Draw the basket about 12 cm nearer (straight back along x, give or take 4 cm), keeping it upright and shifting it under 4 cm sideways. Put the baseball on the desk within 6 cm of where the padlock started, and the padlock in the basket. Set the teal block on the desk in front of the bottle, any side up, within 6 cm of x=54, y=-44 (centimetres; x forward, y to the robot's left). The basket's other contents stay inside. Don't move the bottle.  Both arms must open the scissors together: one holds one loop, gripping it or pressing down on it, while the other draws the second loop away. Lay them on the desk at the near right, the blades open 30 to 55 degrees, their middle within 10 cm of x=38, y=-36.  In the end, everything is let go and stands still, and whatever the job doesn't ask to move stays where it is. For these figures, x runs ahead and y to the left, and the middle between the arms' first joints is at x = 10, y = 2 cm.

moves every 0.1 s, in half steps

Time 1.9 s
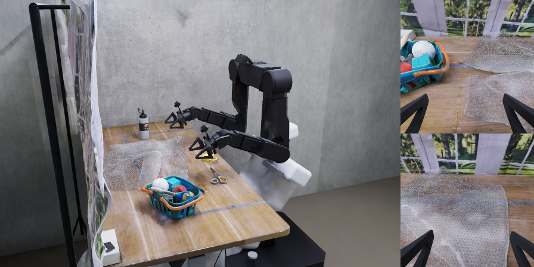C520 R451667737413533465463502593099e556681790 L490669636412537469466500594099e605681663

R513502483505488498494 L520506499497516497494
R526508469511474493494 L540508496494532493494
R533502461513468494491 L563516472487532489490
R532498465514468497494 L561504467486532491493
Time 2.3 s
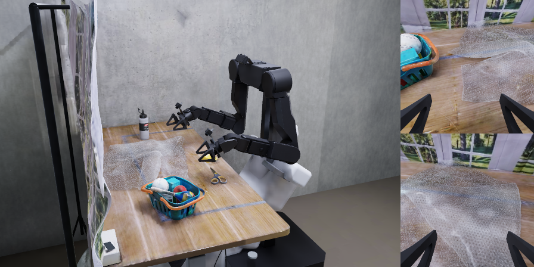C520 R457669731421540453449498586089e554680794 L498674637410542490489501599089e615676652

R533500463512468496491 L552498481489534494490
R531500462512468496494 L554500481488534493494
R529496462514468497491 L556510480489534490490
R529496462514468497494 L553514479490534488493
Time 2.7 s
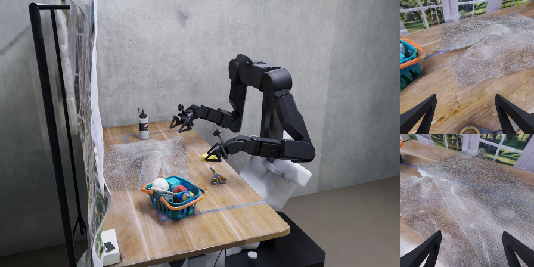C520 R464670723435548441430494571077e548678800 L508674638412545514518506598076e627665636

R529496462512468496491 L552520474490532488490
R529498462512468496494 L553522472491532488494
R529500462512468496490 L553522472491532488490
R528506464515470495494 L551520472490532488494
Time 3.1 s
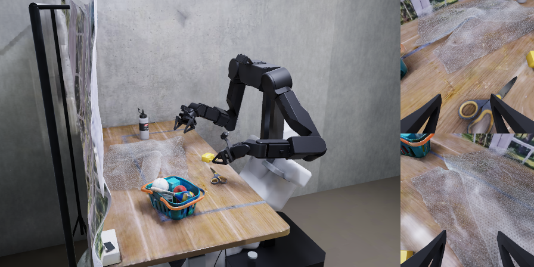C520 R471669715452555432416492553064e540676802 L519678637421552534544508589063e633652623

R528506464515470495491 L548520475491532488490
R528510464513468494494 L544520478491534488494
R525512467515470495491 L542524479492534486490
R524516468517470494494 L535526479491534488494
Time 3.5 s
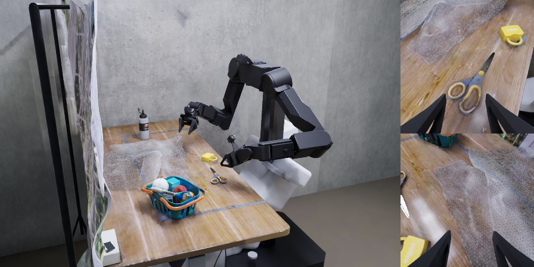C520 R478669707470563428406491532052e530673801 L530682637438558552568507573050e632642613

R528512465515468493491 L524524475489532490490
R525514467515470493494 L519522477491532490494
R525516467515470493490 L516522480491534490490
R525514467515470493493e434470489 L510522478491532490493
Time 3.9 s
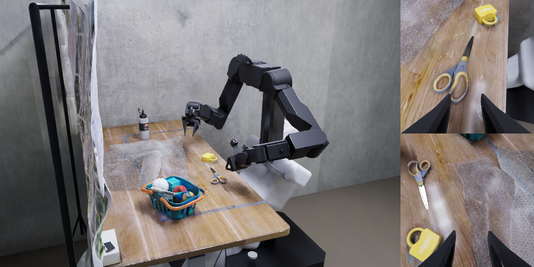C520 R485670699490570429401494508039e520670797 L536688636458565564586504552038e625639607

R511512481510484495500e449472500 L499512478493516495500
R507514488511486498495 L494510483497514497493e468474471
R516518487513482494494 L502514490495522496494e460470468
R516512478510480495500e450470492 L502512482492522493500
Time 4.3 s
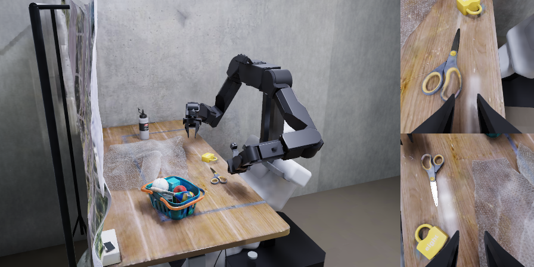C520 R489671695500574433400496495032e512666796 L537692636471567569593501537029e618636603

R502506488507490498500e456468505 L496502482494510498500
R501512496509492499494 L493504489496506499493e476472478
R503514499508492496494 L496510492496510499493e473466475
R507512494508490496500e467474498 L502508484491514495500
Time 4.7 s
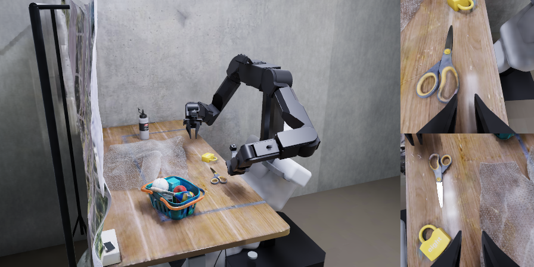C520 R491671692506576435401497488026e506662794 L538694636479568570596500529022e613633600

R503508491508490496500e460468500 L496504482492510497500
R501510498509490499500 L494506487494510500500e473472481
R499514497508494496500 L496506494499510497500e470468478
R501514498508496496500 L504504484493508495500
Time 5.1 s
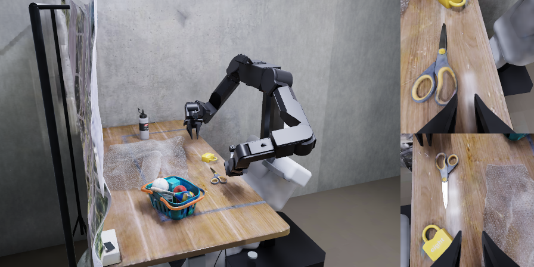C520 R493671690511578438402499482026e501658793 L537696636485569571598498522022e608630598

R498508499e477478504 L497498480494500500500
R497506503e479478510 L497496484
R495508509 L497496484
R495508509 L497498484
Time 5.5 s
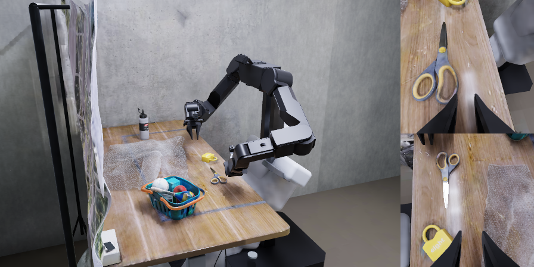C520 R493671689512578439402499481026e499656793 L537696636486569571598498521022e607630597

R498506506 L497496484
R497504503 L497496486
R497506503 L497498490
R497506503
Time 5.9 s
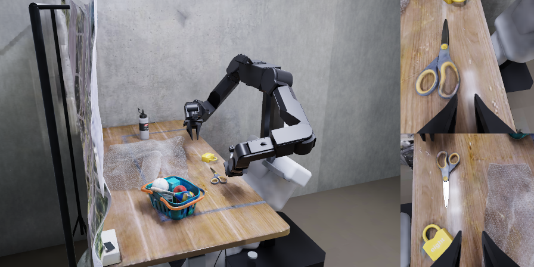C520 R493672690512578439402500481026e498656793 L537695634485570569598499522022e607629597

hold
hold
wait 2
L491512512500496500500
L482526521500494500500
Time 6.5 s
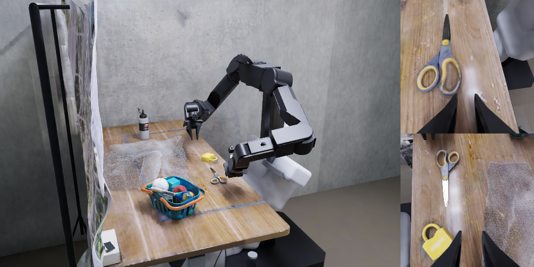C520 R493672690512579439402500481026e498656793 L536697633484573567597500523022e607629597

L478530537506494500500
L476532547508496501500e478524509
L483526545508496501500e479514505
L496526528
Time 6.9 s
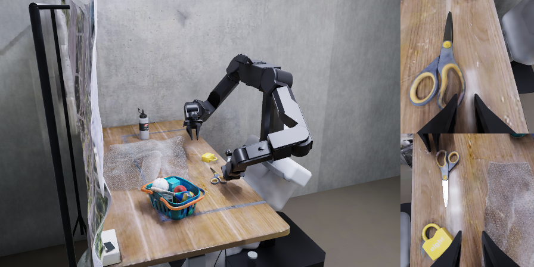C520 R493672690512579439402500481026e498656793 L534702638482572567596499527022e604632598

L487512523
L485512529
L488512534
L491514531
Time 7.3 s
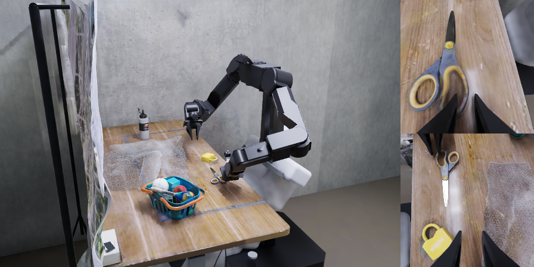C520 R493672690512579439402500481026e498656793 L532704639481572567596499528022e603634599

L493514530e488510504
L493514530e488508504
L497506525
L492500516
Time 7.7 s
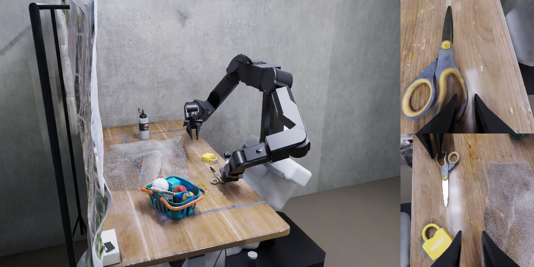C520 R493672690512579439402500481026e498656793 L532706641482572567596499527022e602634599

L492498516
L494500517
L493500519
L495500519
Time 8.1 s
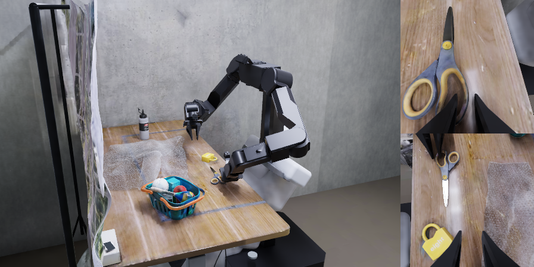C520 R493672690512579439402500481026e498656793 L532706641482572567596499527022e602634599

L496500518
L498500510
L500500504
L500500504
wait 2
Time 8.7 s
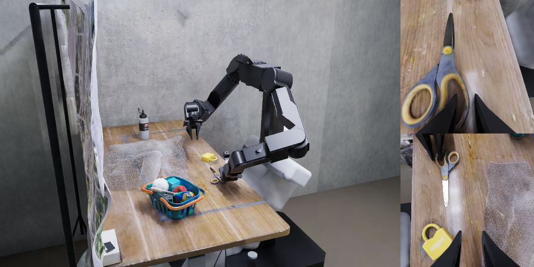C520 R493672690512579439402500481026e498656793 L531706643481571568596499527022e602635599

hold
hold
hold
L500498500500500500477
L499498502500500500477
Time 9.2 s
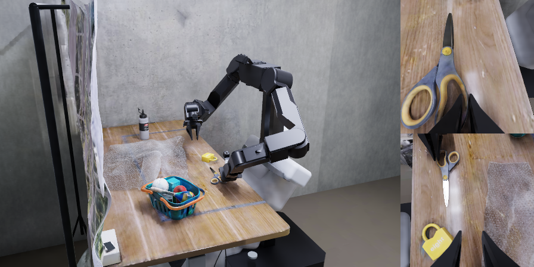C520 R493672690512579439402500481026e498656793 L531706643481571568596499527009e602635599

L498500499500500500491
L500500500500500500492
L500500500500500500492
L500500500500500500492
L497482503
L497466509
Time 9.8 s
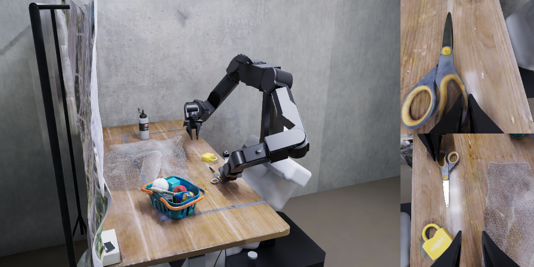C520 R493672690512579439402500481026e498656793 L531705644482571568596497528008e602635599

L490448522
L486434533
L482442544498504506492
L478452547496504505492
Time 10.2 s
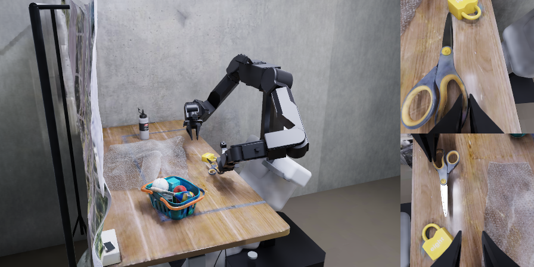C520 R493672690512579439402500481026e498656793 L528696651481571568596497529008e601635599

L484464543
L484472554501506503492
L478474566
L476472576502506505492
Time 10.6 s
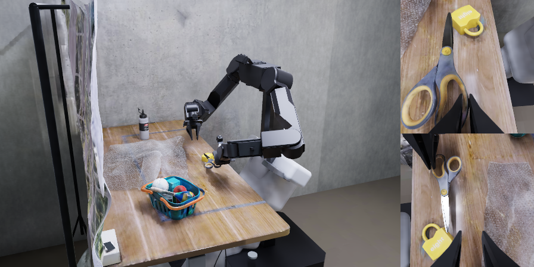C520 R493672690512579439402500481026e498656793 L524692661482572567596497529008e596636600

L478472577502506505492
L477472575501504503492
L478472573503506503492
L476472572502506505492
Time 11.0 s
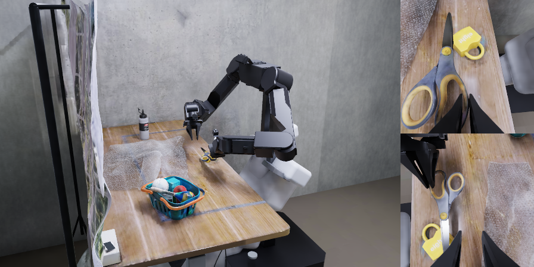C520 R493672690512579439402500481026e498656793 L519689674482572567596498528008e590641603

L477478564
L481478557503506503492
L485480546503504503492
L488484527
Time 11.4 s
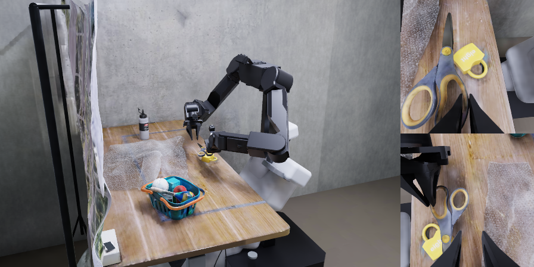C520 R493672690512579439402500481026e498656793 L515686683482572567596498528008e583645606

L493486525
L491488524
L492486527
L494486523
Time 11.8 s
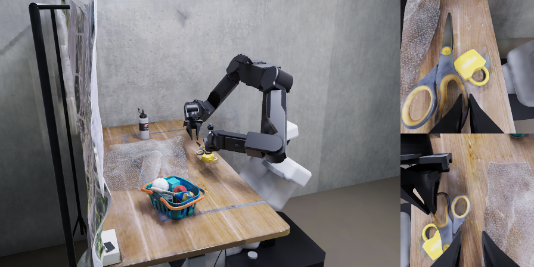C520 R493672690512579439402500481026e498656793 L513686686482572567596499528008e581647608

L495488519
L493488519
L492486521
L496488518
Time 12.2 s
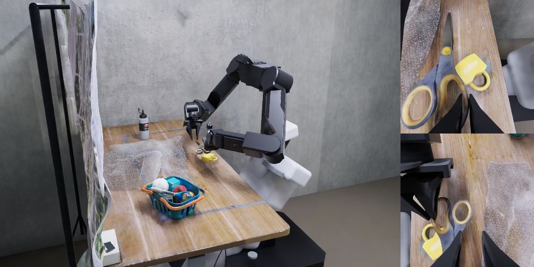C520 R493672690512579439402500481026e498656793 L512686689482572567596499528008e579648609

L498488512
L500490506
L500490504
L500490504
L500490504
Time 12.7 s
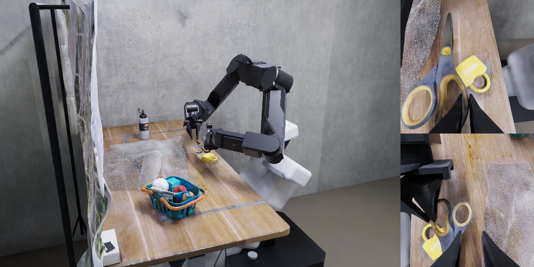C520 R493672690512579439402500481026e498656793 L511685690482571568596499527008e579648609

L500494504
L501496503
hold
hold
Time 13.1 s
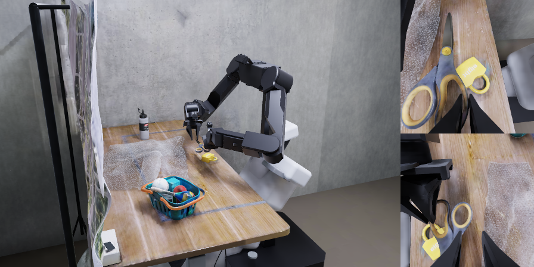C520 R493672690512579439402500481026e498656793 L512684690482571568596499527008e578648609

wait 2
R503514491
R505530481499498502500
R509542476
R513540475
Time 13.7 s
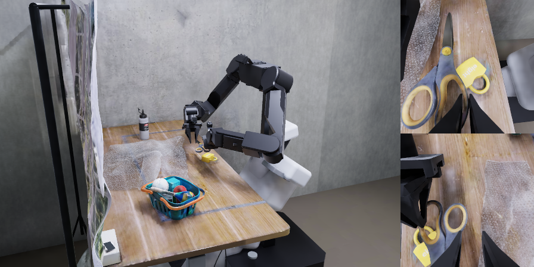C520 R491677688510579439402497481026e498656792 L512684690482571568596499527008e578648609

R517536476e502506482
R516532485e500504487
R510526489
R507516488
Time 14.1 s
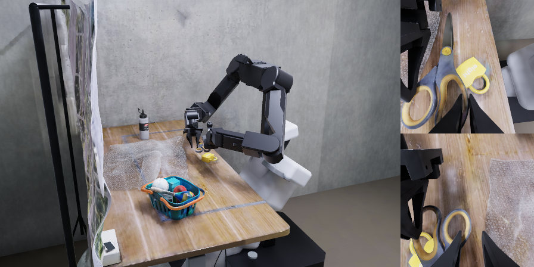C520 R493682685511579440402498481026e499657790 L512684690482571568596499527008e578648609

R510516484
R510516484
R509516486
R509514488
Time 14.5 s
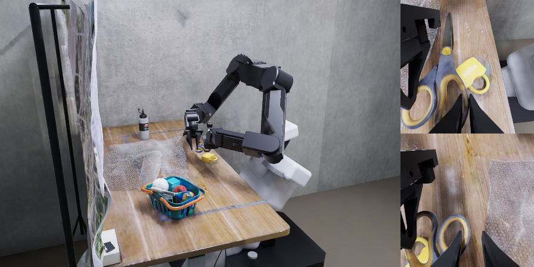C520 R492684683510579439402498481026e499658788 L512684690482571568596499527008e578648609

R509512493
R510508495
R510506495
R510506495
R510506495
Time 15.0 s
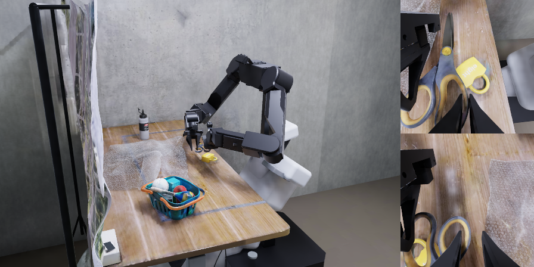C520 R492684683510579439402498481026e499658788 L512684690482571568596499527008e578648609

R510504495
R510504497
R504504500
hold
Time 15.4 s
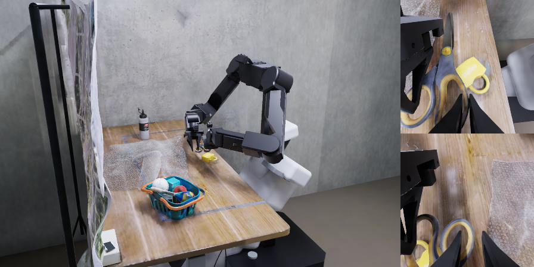C520 R493685682511579440402499481026e499658787 L512684690482571568596499527008e578648609

hold
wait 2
R500500500500498500474
R500500500500498500474
R497500501502500501488
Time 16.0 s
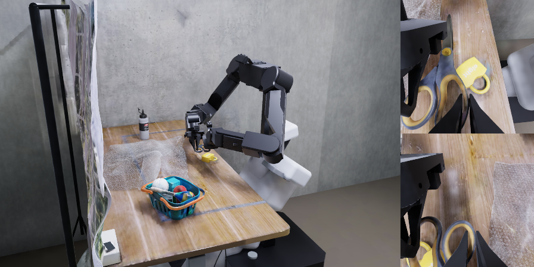C520 R495685681512578439402499479010e499658787 L511684690481571568596499527009e578648609

R494500504502502501491
R495500502502500501491
R497498501500500500491
R490500503500510500491
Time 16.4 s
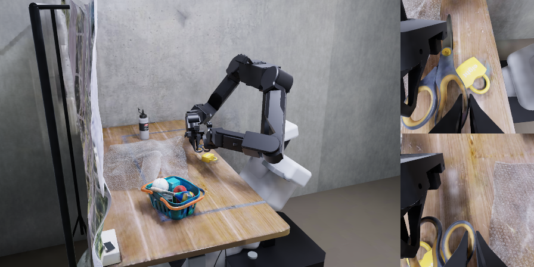C520 R494685681512579439402499480009e500659787 L511684690481571568596499527008e578648609

R483500505500520500491
R479498510499528502491
R476496513498534499491
R478494513498536499491
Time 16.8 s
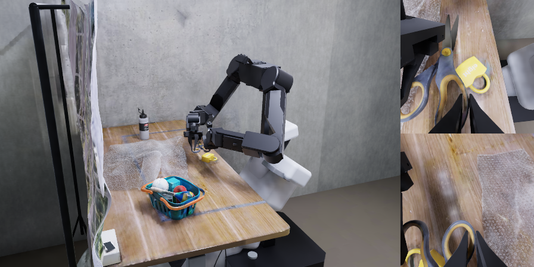C520 R490685683499579439400499502009e504662788 L511684690482571568596499527008e578648609

R476494514497536501491
R479492516496536500491
R481490517496534500491
R490490511496520500491
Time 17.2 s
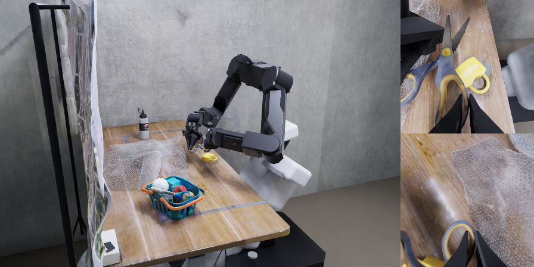C520 R485686686484579441403499526009e510667789 L512684690482571568596499527008e578648609

R490490509496516500491
R488490510497520501491
R487490512497520501491
R490490509496516500491
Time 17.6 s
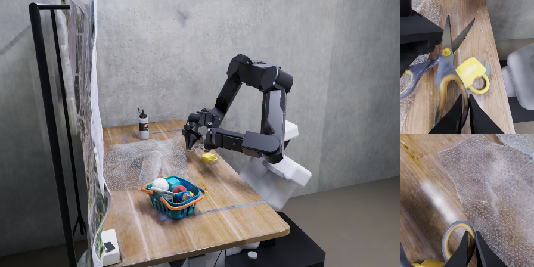C520 R483686688477580444407499538009e514669788 L512684690482571568596499527008e578648609

R490490509496516500491
R489490513497518501491
R491490512497516503491
R495490507495510502491
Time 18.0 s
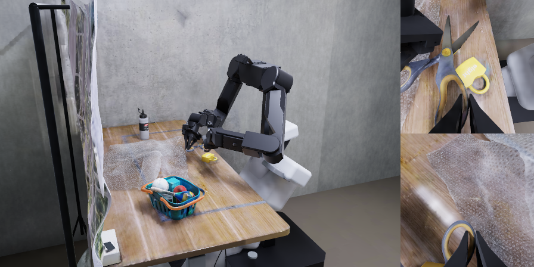C520 R482686690471580447412499547009e516670788 L512684690482571568596499527008e578648609

R497490503e498498506
R497490501e493496506
R497490501
R497490503
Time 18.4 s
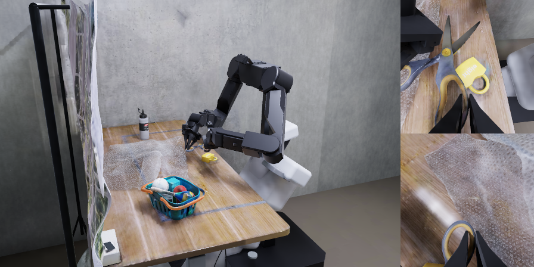C520 R481686690470579447413500549009e517671788 L512684690482571568596499527008e578648609

R497490503
R497490503
R495492502
R496494500 L499502497
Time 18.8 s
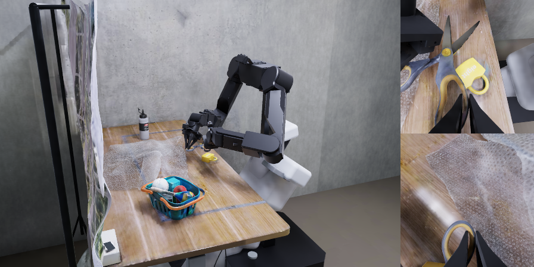C520 R482686690470579446413500549009e517670789 L512684691482571568597499526008e578648609

R496494500 L497502497
R498496499 L499502497
R498496499 L499504497
L499502497
L499502497500500500514
L499502497500500500507
L500502500500500500505
R504500495
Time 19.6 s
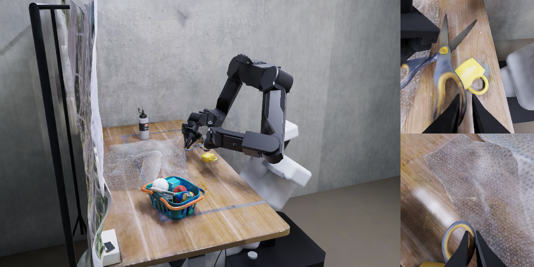C520 R481685691469579447413499549009e516670789 L512684691482571569597500526016e578647609

R506500496
R503500497
R503500497 L501488485
R503502499 L506474472
R497502520 L503462450498494499500
R492500540 L501458434496488500500
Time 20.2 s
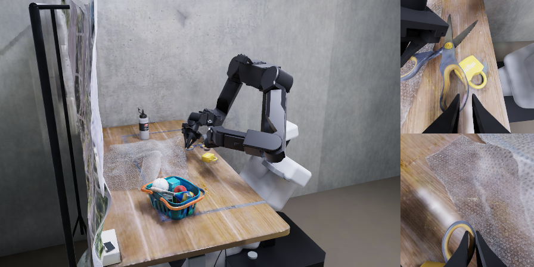C520 R481684692470578446413500549009e516669791 L512680685482570569596497529016e580644606

R484500562 L495464438496478500504
R481502576 L490474445497472497500
R486502555 L499484468499484497500
R487498553502500501491 L499490468499482497505
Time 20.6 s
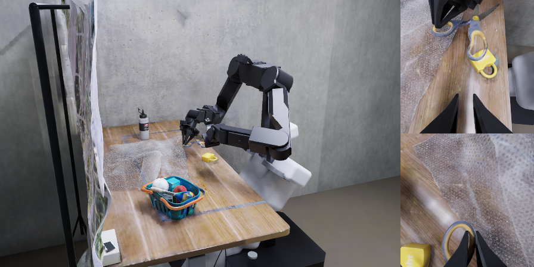C520 R477685704469579447413499549009e517666802 L509676675471572563589496545019e586639601

R486498561 L494490459498472495505
R488498551 L500490464497480497500
R482504561504504501491 L500488464499482497505
R486500561 L494488459500474496500
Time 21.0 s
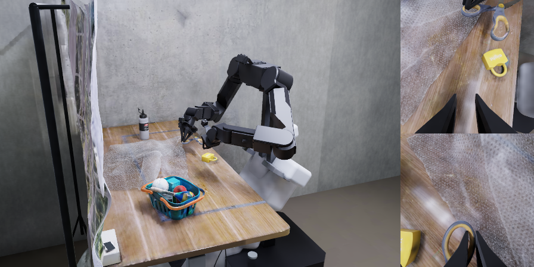C520 R475684714470578446412499548009e517662812 L506674667462574556579494561025e590637600

R490500550 L498490465497480497500
R484502562 L500490466499480497505
R485498563 L493488461500472496500
R489502553503502503491 L499492468498482495500
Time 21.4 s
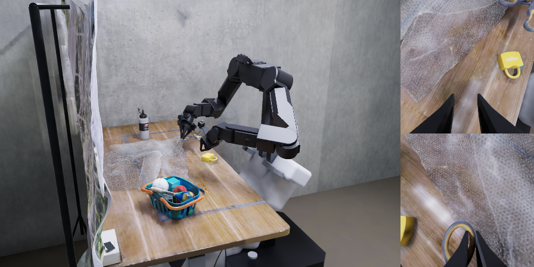C520 R473684725469578446412499548009e519657821 L503673658455576548567492574030e593636599

R482502561 L499488468499482497500
R485500563 L492486459500472496500e519500501
R490500550 L499488468499480497500e517500500
R482502561 L496488471499480497508
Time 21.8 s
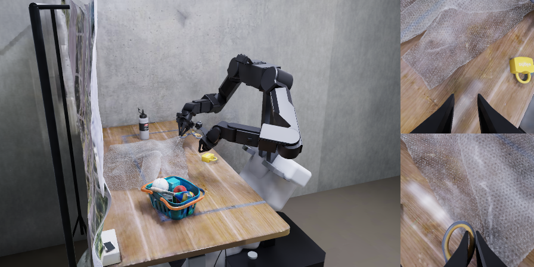C520 R470683735468578447413497549009e521651831 L501672651450577539552491585032e596636599

R483500564 L494490459498474495508
R486508557 L496488471498482499505
R480510567506504500492 L497488469499480497505
R479506569 L494490459498472495505
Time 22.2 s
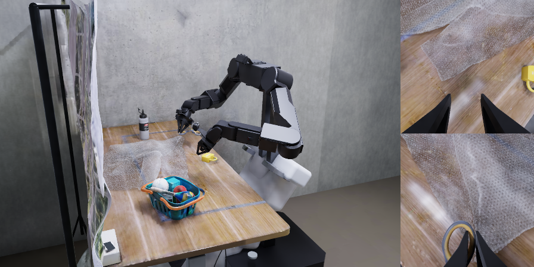C520 R468681744468577444412498547009e523644838 L498671643446580528535490593040e596636599

R482512560505504498492 L494488470499482497500
R476512572507506498492 L493488474499484497505
R478508571 L488486457497472497505
R484514562505506498492 L489486471498480499500
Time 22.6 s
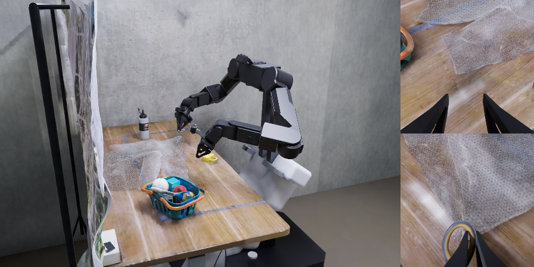C520 R466682754469577445411497546009e526637844 L497670634446582518518490598045e596636599

R476516572509508499492 L484484473498480499505
R480512567 L478486460499470497500
R481524576503504497492 L469482457498468499507
R473526584507506498492 L469488457499466497505
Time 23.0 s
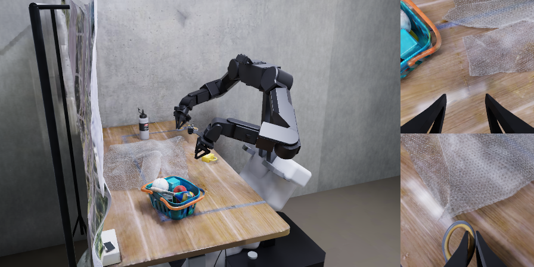C520 R463683765468577445412496546009e528630849 L494668625446584504496493600052e593636600

R476532570505506498492 L466494453500464496506
R482536561503506497492 L465500455500466496504
R484544556503506497492 L464502459500466496500
R485548552505506498492 L468510460500466494500
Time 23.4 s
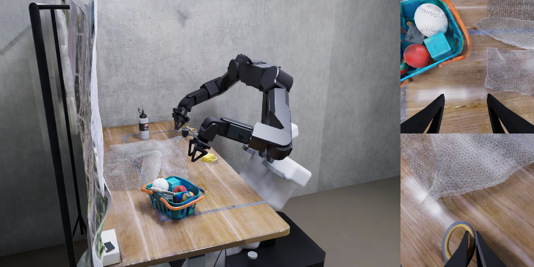C520 R461688773468577445412497547009e529627851 L489666614450586488469495595056e586638601

R488554545505506498492 L463510463500466494500
R493562536 L461512462500464494500
R499564527503504497492 L462514469500468496500e439484503
R502562518502504494492 L468516476500474494500e447478500
